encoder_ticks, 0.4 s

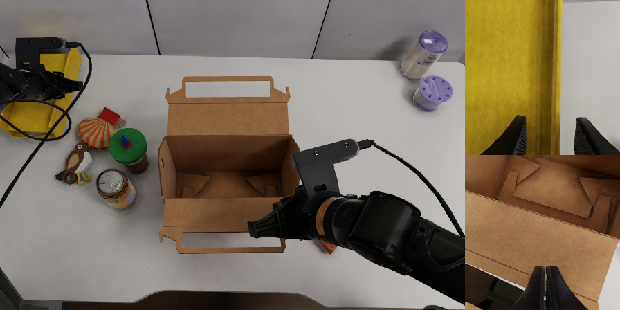R joints 57 69 -57 -10 54 46, 186 -73 261, 35 36 -87, 33 -91 -24, 0. L joints 12 120 -81 -28 22 37, 516 386 100, 57 -3 -82, -4 -100 1, 29. Camera 10 5 863, 40 -1 -91, 0 -100 1
2692,2835,1399,1935,2660,2573,0,2184,3419,1125,1734,2301,2464,29

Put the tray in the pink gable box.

2692,2835,1399,1935,2660,2573,0,2175,3443,1112,1738,2284,2460,30
